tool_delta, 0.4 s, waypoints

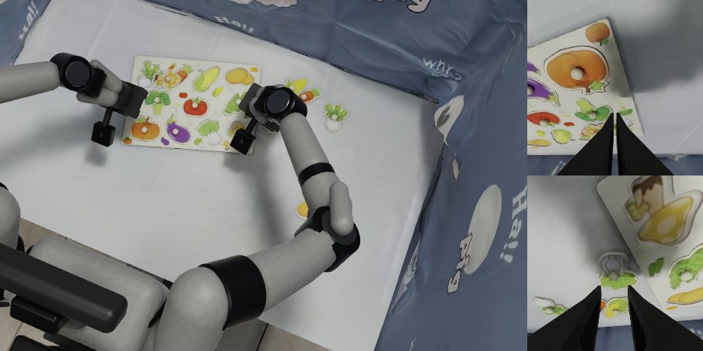R 23 1242 513, 13 97 19, -83 0 55, 30. L -287 1231 536, 10 97 23, -92 0 38, 3. Camera 1278, 1 96 29, 100 -1 0

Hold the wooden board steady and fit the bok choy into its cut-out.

R500500501500501501501 L501500504500500500502
